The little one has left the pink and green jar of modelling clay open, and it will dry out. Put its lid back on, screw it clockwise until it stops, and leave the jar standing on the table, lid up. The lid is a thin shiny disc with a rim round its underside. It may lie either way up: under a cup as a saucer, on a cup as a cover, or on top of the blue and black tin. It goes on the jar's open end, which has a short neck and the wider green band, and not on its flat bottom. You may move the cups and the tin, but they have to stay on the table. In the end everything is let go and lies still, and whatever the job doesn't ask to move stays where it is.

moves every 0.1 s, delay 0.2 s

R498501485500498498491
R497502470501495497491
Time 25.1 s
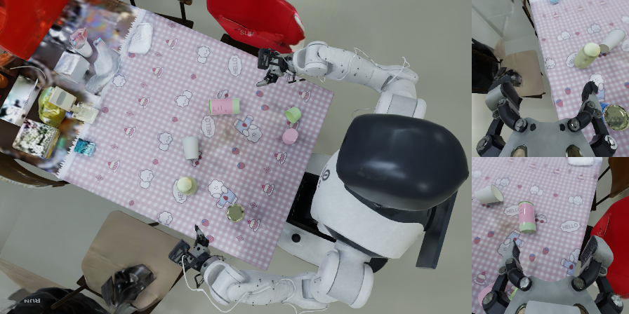C581 R525797386420560508507495600121e652775359 L459792224435553554564501577120e572787181

R496500461501493497494
R497500475501496498500
R497500475501496497491
R497501469501495496491
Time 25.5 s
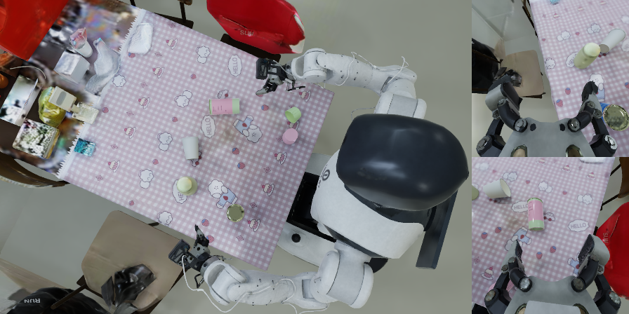C581 R524798374422563504501495600113e650775360 L459792224435553554564501577120e572787181

R495500461501494496493
R496499475501496498500
R496499475501495498492
R496501470501495497492
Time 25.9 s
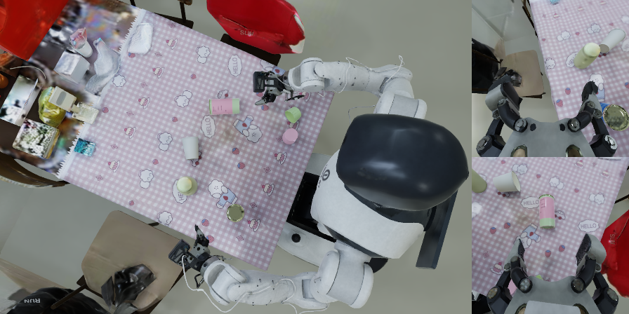C581 R523798362425567500494494600104e647776361 L459792224435553554564501577120e572787181

R495500461501494497494
R497499474501496498500
R497499474501496498495
R496501469501495497500
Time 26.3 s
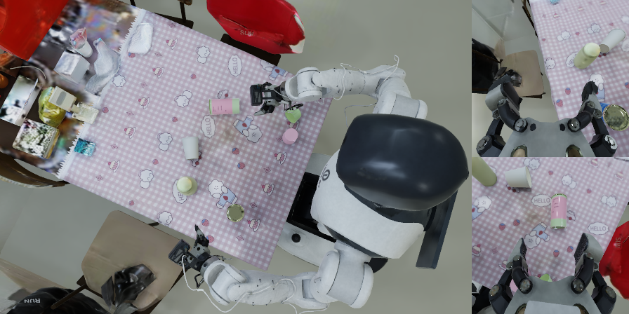C581 R521799351429570496488493599097e642778361 L459792224435553554564501577120e572787181

R495500460500493497500
R496499474500496498500
R496499474500496498500
R496500469501495497500e478502502
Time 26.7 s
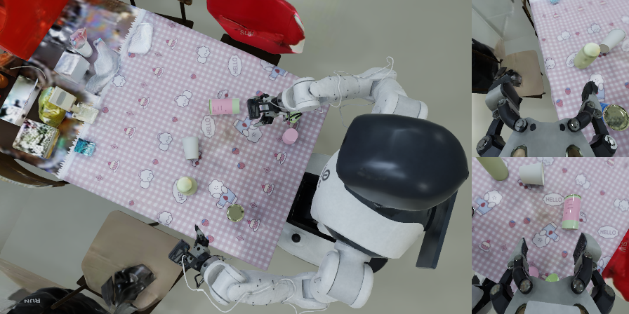C581 R520800339432573493481493598093e636780360 L459792224435553554564501577120e572787181

R495500461501494497500e474502502
R496499475501495498500
R496499474500495498500
R496500469501495497500
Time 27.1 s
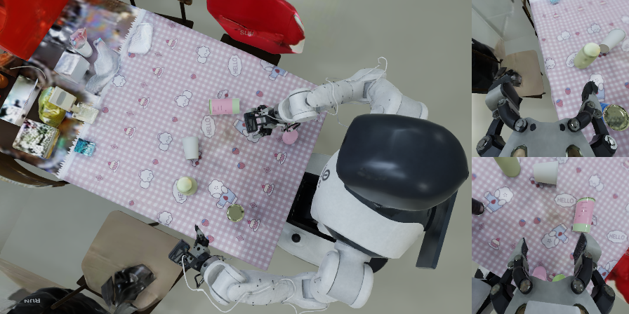C581 R518800327436576489475492596093e628781360 L459792224435553554564501577120e572787181

R495501461501494496500e469501498
R496500474500496498500e478495505
R496500476501496498500
R496501470502495497500
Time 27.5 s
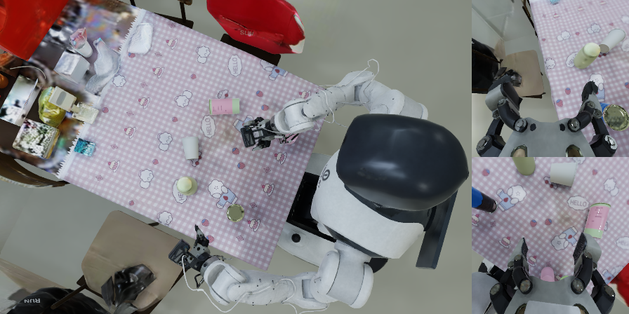C581 R517800315440579486468493595093e618782358 L459792224435553554564501577120e572787181

R496501461501494496500e467498494
R497500475500496498500e476492503
R496500477501496498500
R495501471502495497500
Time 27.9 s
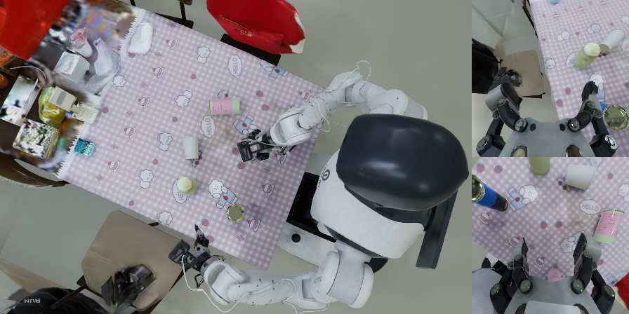C581 R516801305444581483463494593093e609782357 L459792224435553554564501577120e572787181

R495501461501494496500e465493491
R497500475500496498500e474487502
R496500477502496498500
R495501471502495497500
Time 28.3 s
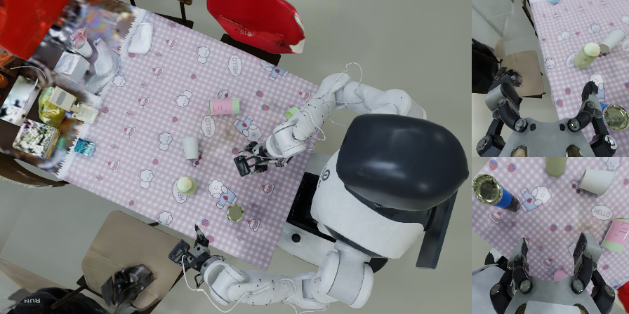C581 R514801293449584480457495590093e599780354 L459792224435553554564501577120e572787181

R496501461501494497500
R497500476501496498500e475485498
R497501476501496497500e473482498
R494501473502495497500
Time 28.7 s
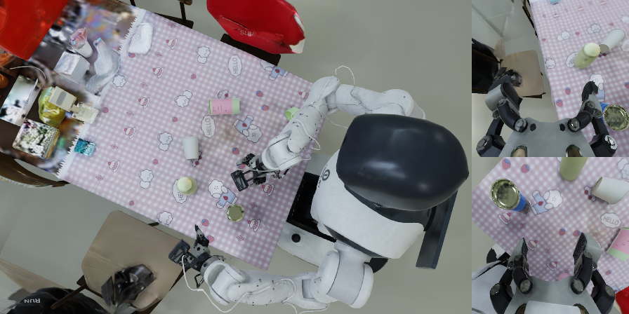C581 R514802279455586478450497587093e588777349 L459792224435553554564501577120e572787181

R495501463501494497500
R497500476501496498500e478486490
R498501476501496497500e476481492
R494501473502496498500
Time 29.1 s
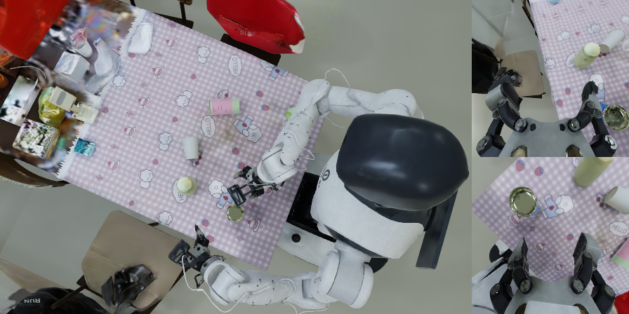C581 R512802269459588476446497584093e579773345 L459792224435553554564501577120e572787181

R495500468501495498500
R497500475501496498500
R496504482501497498500e483483492
R496508486e484481496
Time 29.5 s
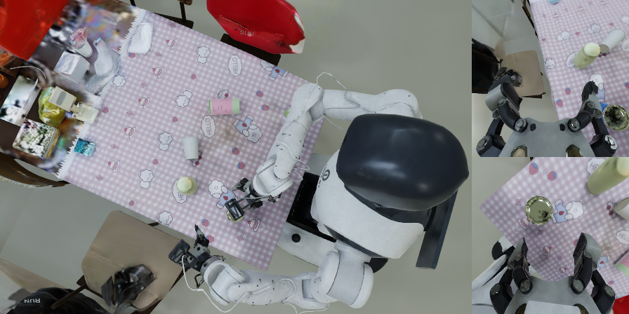C581 R510803258464590475440498580093e571767339 L459792224435553554564501577120e572787181

R493507491502499500500
R496506491
R497505492500499499500
R498505493e490485500
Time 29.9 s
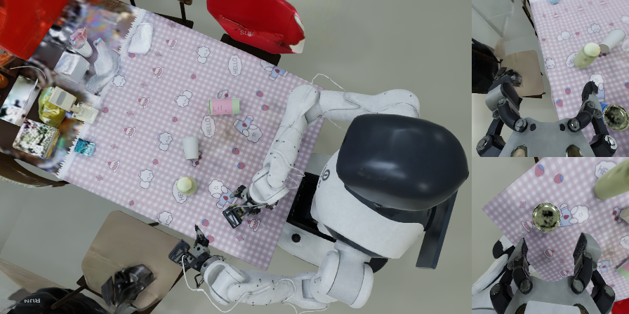C581 R509805253466591475439499579093e566762336 L459792224435553554564501577120e572787181

R499505493500499499500e489482501
R495503497
R496503495501499500500
R498502496
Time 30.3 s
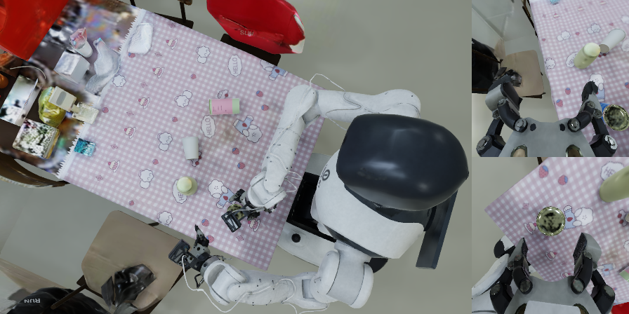C581 R508807250468591475438500578093e564759335 L459792224435553554564501577120e572787181

R500501498e495491500
Re496491502
R498500502
hold
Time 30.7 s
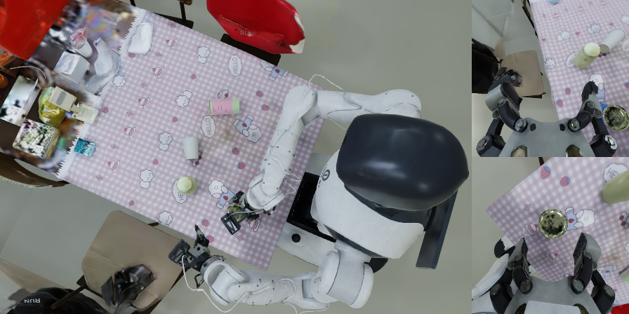C581 R508808249468591475437500578093e563758334 L459792224435553554564501577120e572787181

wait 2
R494514497
R488527494
R492524495
R496517496
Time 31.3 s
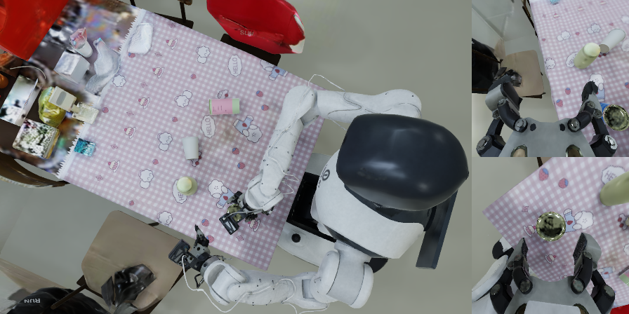C581 R505812248468591475437499578093e563758333 L459792224435553554564501577120e572787181

R496514495
R498510496
R500504498
R500500499500499500460
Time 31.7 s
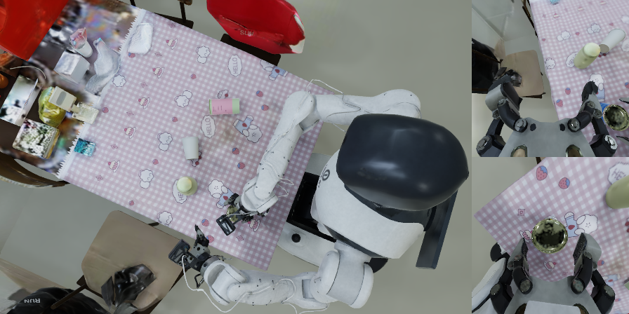C581 R503818247468591475437499578093e563760331 L459792224435553554564501577120e572787181

R500500499500499500460
R500500499500500500460
R500500499500500500460
R500500499500500500460
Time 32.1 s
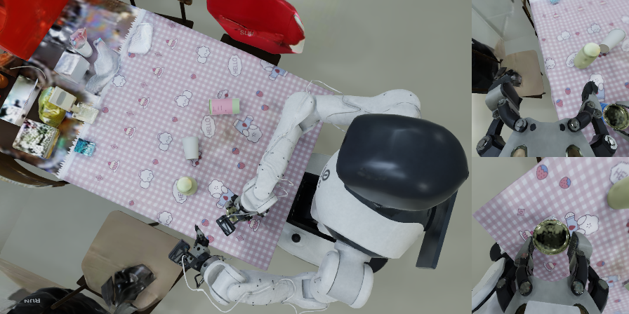C581 R503818247468592475437499577068e563760330 L459792224435553554564501577120e572787181

R501500499500500500460
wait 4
R500485499
R500470499
R498474498
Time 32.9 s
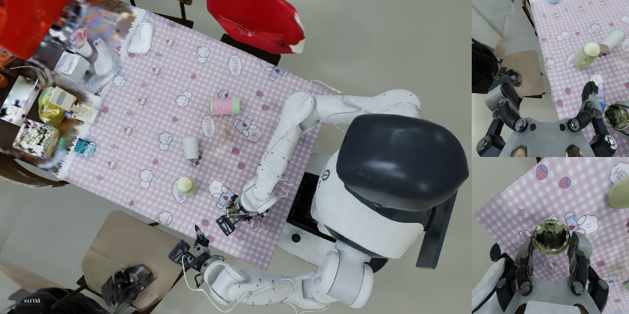C581 R504817247469592476437499578068e563759331 L459792224435553554564501577120e572787181

R497485504498495507490e499490517
R498492510497490512490e506496530
R497492516497488515490
R498491516496488514490
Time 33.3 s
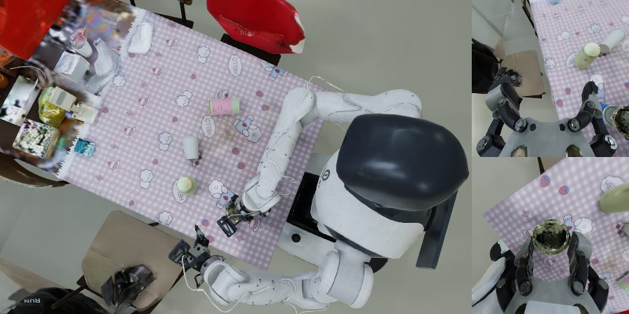C581 R503809247463588470432496573068e563756336 L459792224435553554564501577120e572787181

R499491515496488514490
R498492515496489514490
R499493515496489514490
R499493515496488514490
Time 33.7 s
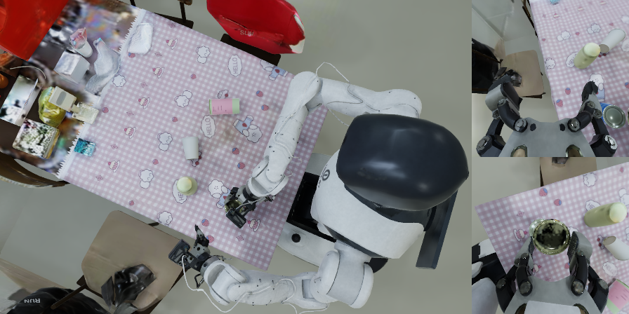C581 R501804252451576458422484561068e569756349 L459792224435553554564501577120e572787181

R500493515496488514490
R499492516497489514490
R499492516497489514490
R498492515496489514490
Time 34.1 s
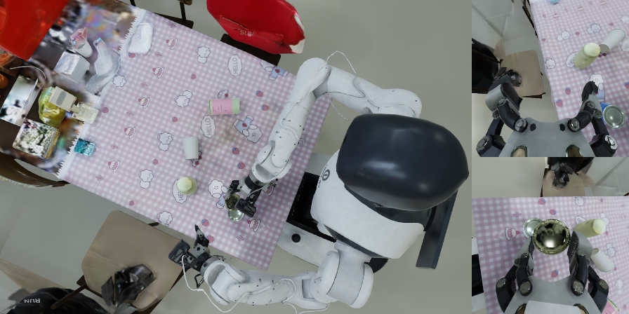C581 R501800257445562445417470548068e576756360 L459792224435553554564501577120e572787181

R498493516496489514490 L508498511504507499490
R498493517497489514490 L515495522508514498490
R497493518497489514490 L517495523509516498483
R496492517497489514490 L517496522509516498489
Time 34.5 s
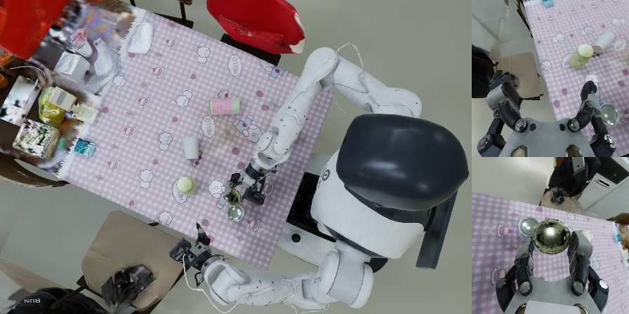C581 R501796261444547431418454535068e583754368 L463791230441550564572495569112e571787180

R496493517497489514490e513501509 L517496522510517498486
R496493517496489515490e511502506 L517496523509517498492
R495494518496490514490 L517496524509517498493
R496495518497490513490 L517495525509517498500
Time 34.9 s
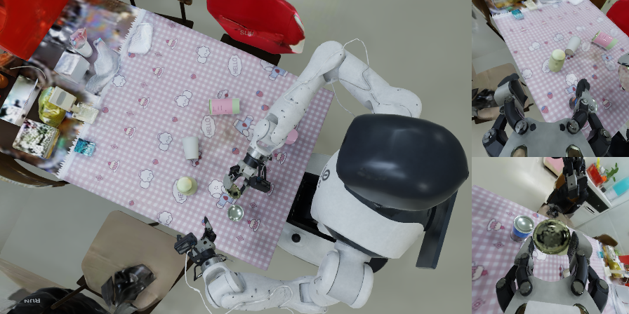C581 R501791266449530419425439524068e588753371 L470788239461540583586484548096e569785177

R496494517497489514490 L517496524509517498500e486490483
R496493517497489514490 L517496524509517498500e484488483
R495493516497489514490 L518498524509517498500
R496492514496489515490 L518496525509517498500
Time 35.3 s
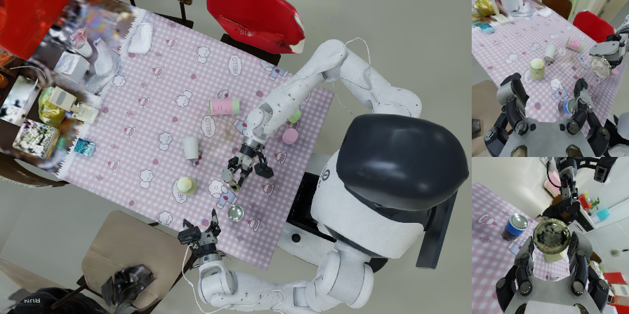C581 R501788272459516410435425516068e588753372 L478785249484528595595477523093e563782173

R496492515496489515490 L518495525510517498500
R496493515497489514490 L517496525509517498500
R495492515497489514490 L518497525509517498500
R495492514497489514490 L522501523507520498500e414384455
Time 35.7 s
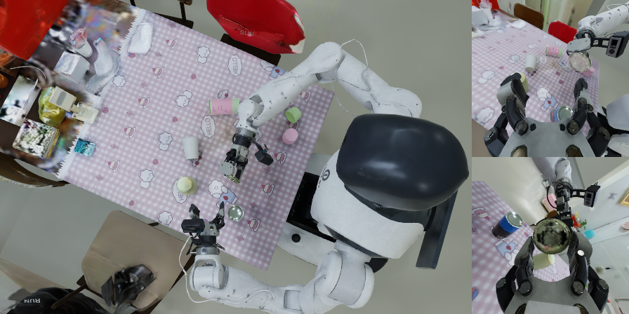C581 R502784277473503404450414511068e584753369 L485781259506512599596474497093e553775168

R495492514497489514490 L525504521508521496500e407381487
R495492513497491513490 L522505511509520496500e412388511
R495495509498494509490 L513507498507516496500e426400518
R496496506498496506490 L506509489505512497500e441417520
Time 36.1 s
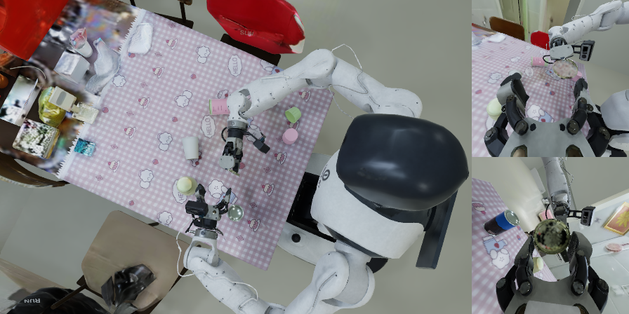C581 R502780282489495401467406509068e578754363 L493778274527502596593475475093e534756161

R497496505499496505490 L500508484502509498500e455432519
R498497505499497505490 L496507483501506499500e467448517
R498497504499498504490 L495505488500504500500e478465514
R498498503499498503490 L497503496e487482511
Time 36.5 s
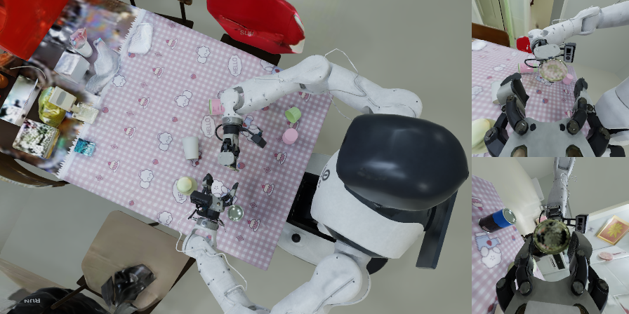C581 R501779284496492400474404509068e574754359 L497779275538494592589474462093e521742166

R498498502499498503490 L502501505500502500500
R498498502499498503490 L503499507501502500500
R499498503 L504500507501503500500
R499499503500499502490 L503500506
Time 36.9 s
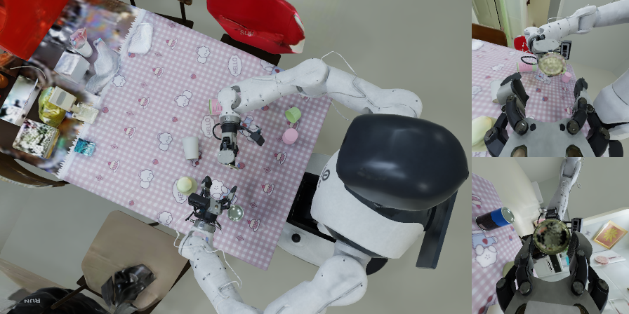C581 R501778285500491400478403509068e573755356 L497779275540494591588474460093e517735169

R499499502 L502499504e495495506
Le496494504
hold
hold
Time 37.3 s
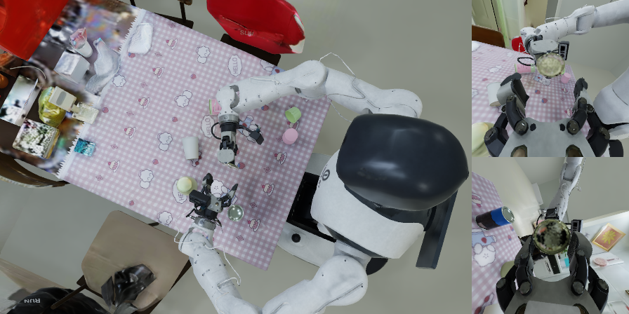C581 R501778286501491400479403509068e572755355 L498779276542494591587474458093e515735171

hold
hold
hold
hold
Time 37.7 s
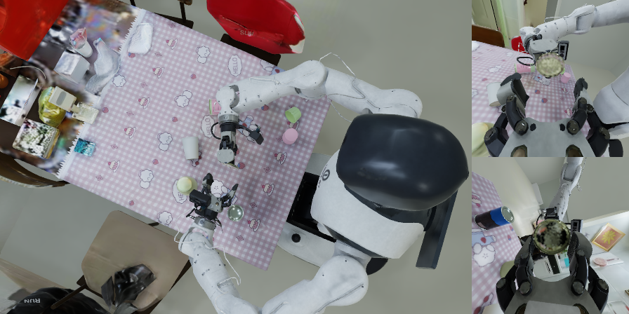C581 R501778286501491400479403509068e572755355 L498779277542494591587474458093e515734172

L506500514
L512500528
L514500526
L510500518
L507501515
L506500510
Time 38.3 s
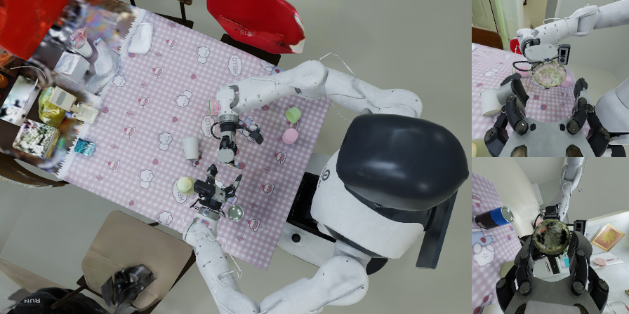C581 R501778286501491400479403509068e572755355 L501779286541494591587474458093e513735175

L503500503
L499501499500500500460
L499502499500500500460
L499502499500500500460e498496502
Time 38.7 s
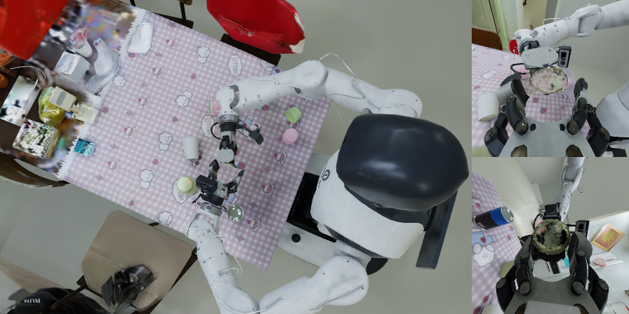C581 R501778286501491400479403509068e571755355 L503779288542493591587474458081e513735177

L500501499499500500460e498496502
L500501499499500500460
L501501499500500500460
hold
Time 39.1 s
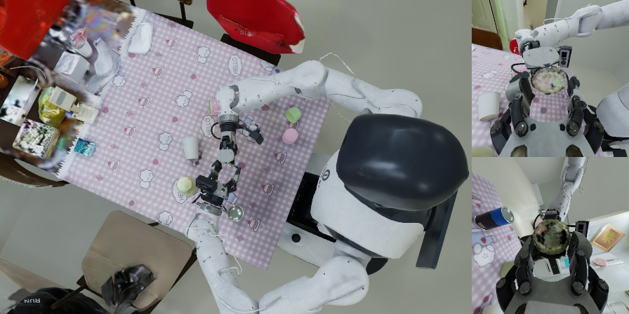C581 R501778286501491400479403509068e571755355 L503779288542493591587474458068e512734177

hold
hold
hold
R500500500500500500529
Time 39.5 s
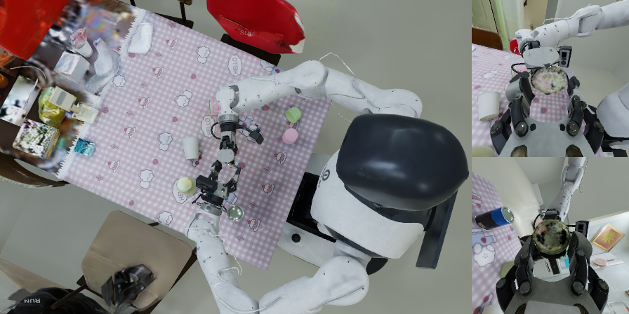C581 R501778286501491400479403509068e571755355 L503779288541493591587474458068e512734177

R500500500500500500529
R500500500500500500525
R501500500500499500508
hold
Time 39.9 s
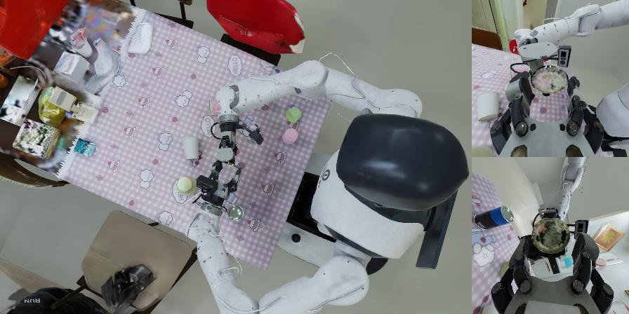C581 R501778286500491400479403509094e571754355 L503779288542493591587474458068e512734177

hold
hold
hold
hold
